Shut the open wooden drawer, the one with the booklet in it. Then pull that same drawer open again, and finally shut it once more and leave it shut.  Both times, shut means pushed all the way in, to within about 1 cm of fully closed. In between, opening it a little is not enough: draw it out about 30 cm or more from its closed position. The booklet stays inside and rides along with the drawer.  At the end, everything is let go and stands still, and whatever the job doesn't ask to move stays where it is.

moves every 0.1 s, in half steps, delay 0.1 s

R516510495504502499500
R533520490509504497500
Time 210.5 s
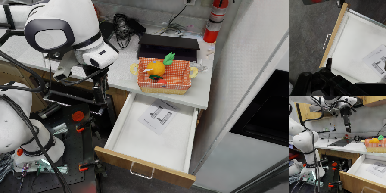C551 R461639355510598482493519598088e339569335

R563540477521508494491
R586558463528512492491
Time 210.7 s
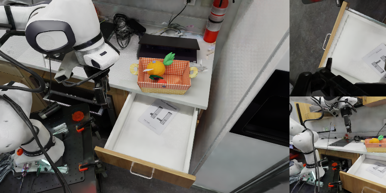C551 R463639355511598484494517598087e340568334

R600580445536514493485
R608594435540514492492
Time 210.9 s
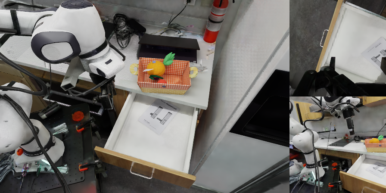C551 R469643352513599490497510599078e343566334

R602608422542516493486
R594614413543516491492
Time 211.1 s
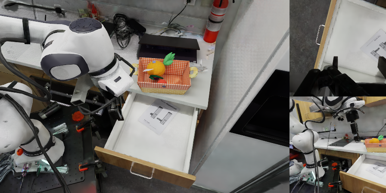C551 R477650348515599500501500600070e349563333

R576620405541516490487
R562620401539516490493
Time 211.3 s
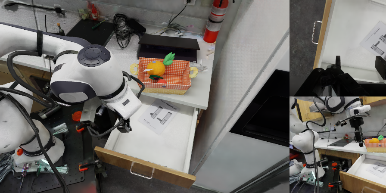C551 R485660340518598514507485599061e359560332

R544618405537516489488
R531614411535514489493
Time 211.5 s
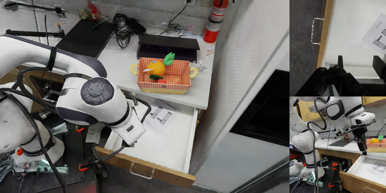C551 R487667334520596521510477597055e365559330

R520608420533512490489
R513602424528512490495
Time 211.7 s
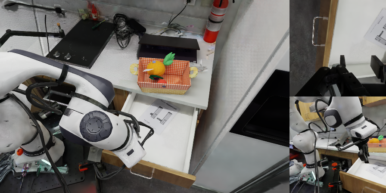C551 R489677326524592532514464592047e374558327

R508596431524512491491
R510590432522510490495
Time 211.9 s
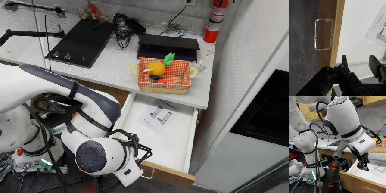C551 R488683323526589538516457589043e379558325

R509588434520510492490
R506590437519508494495
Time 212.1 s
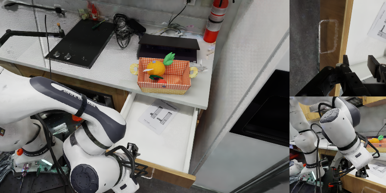C551 R487689319530585544518450585038e386558325

R506600439519508494494
R504612438521508494500
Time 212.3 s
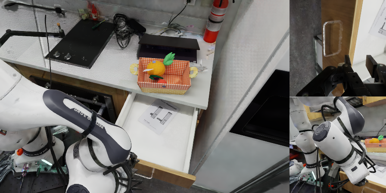C551 R487695315534580549520443580033e395559327

R504620442521506494500
R501626446520506496500
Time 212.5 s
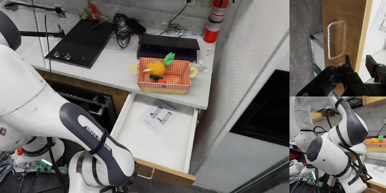C551 R486701313538576553521437575032e408562331

R503614459516504497500
R507596473513502498500
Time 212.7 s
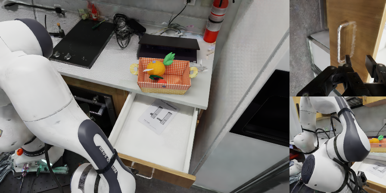C551 R485712309540572557522432570032e424569334

R512562483509500499500
R516532489
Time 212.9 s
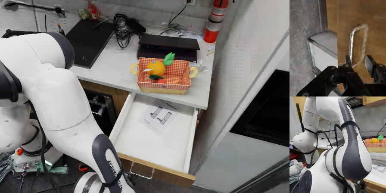C551 R484717308540571558523431568032e431573334

R518510491
R517496493500500494500
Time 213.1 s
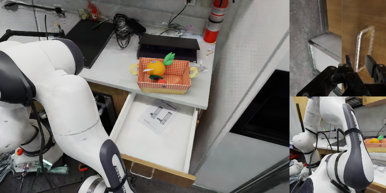C551 R485720308539571559524430568032e435577333

R515492494500500494500
R508494494
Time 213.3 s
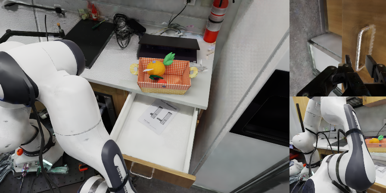C551 R486720307539570559523430568032e435577333

R503496497
hold
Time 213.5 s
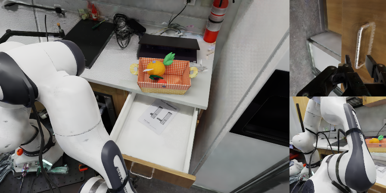C551 R486720307540570559522430568032e435577333

hold
hold
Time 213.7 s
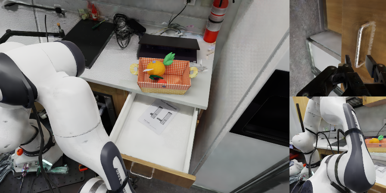C551 R486719306541569559522430568032e435577333

hold
hold
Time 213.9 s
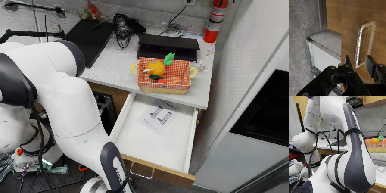C551 R486720307541569560522429568032e435577333

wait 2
R508508515507502498500
R516520528515502494500
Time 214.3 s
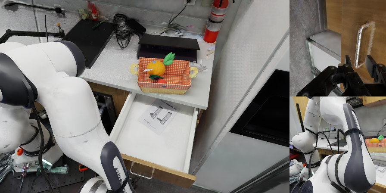C551 R487719307541569560521429567032e435577332

R522532543521500494500
R523546546525498494500
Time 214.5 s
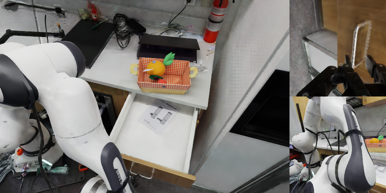C551 R488719310543566562520426564032e436578332

R522550537522498497500
R518548529518498497500
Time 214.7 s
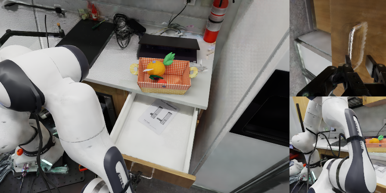C551 R490721314544560566519422559032e439581331

R511540516511498499500
R508528507
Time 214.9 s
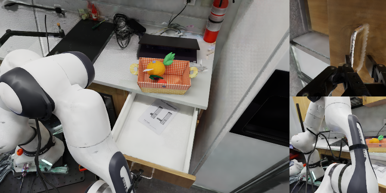C551 R491724316545557569518419556032e442584329

R504518499
R503510497
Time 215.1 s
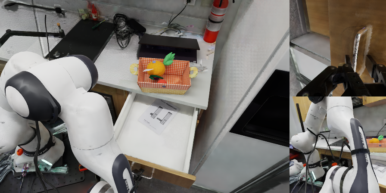C551 R492726317545556570517418555032e443586329

R501508496500500500468
R499508497499500502468
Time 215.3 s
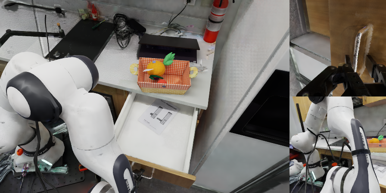C551 R492726317545556570517418555029e444586329

R498510499499500502471
R498508499499500502481
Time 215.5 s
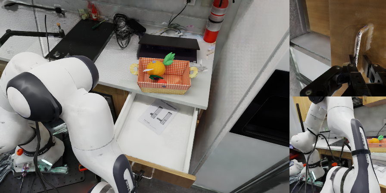C551 R492726317545556570518418555014e444587329

R501502504502498501491
R501500504500498500491
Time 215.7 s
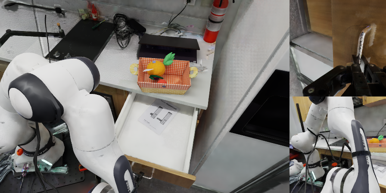C551 R492727316545556570518418555009e444587329

R501500504500498500491
R501500504
R501500504
R501500504
R501500504
R501500504
R501500504
R501500504
hold
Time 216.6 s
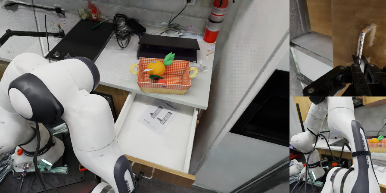C551 R492727317545556570518418555009e444587329

R505500516
R511500529
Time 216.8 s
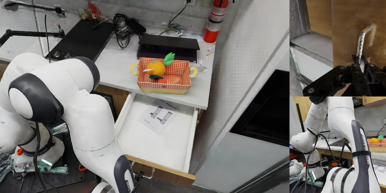C551 R492727317545556570517418554009e444587329

R520500559
R529500585
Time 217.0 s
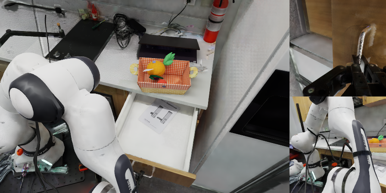C551 R493727319544555571516418554009e444587330

R541500619
R548500642497506503491
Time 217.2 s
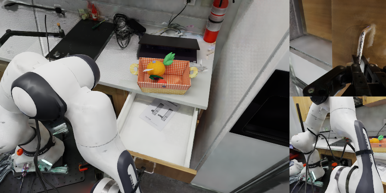C551 R495727324543554572515417553009e444587331

R551500656494508504491
R553500659494508504491
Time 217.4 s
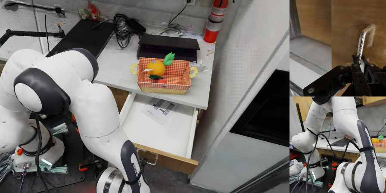C551 R498727335543553573514416553009e444586336

R550500654494508504491
R549502645494508504491
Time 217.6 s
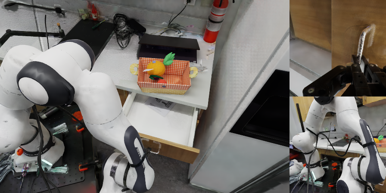C551 R502727349543553573514416553009e443584341

R545502637494510506491
R544502633494508506491
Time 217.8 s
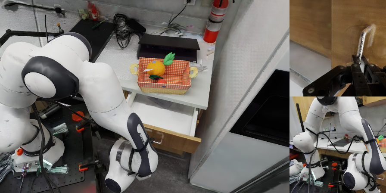C551 R506727361543553573514416553009e442584346

R544502633494508506491
R546502635494508506491
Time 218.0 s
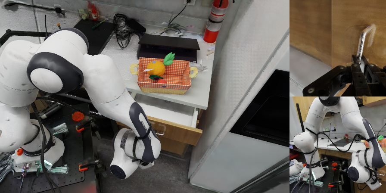C551 R510726372543553573514416553009e441583350

R541502623494508506491
R538502614496506507491
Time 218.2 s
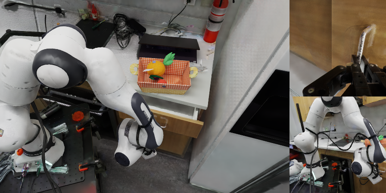C551 R514727386544554572514417554009e441584355

R532502595496506505491
R528502581498506506491
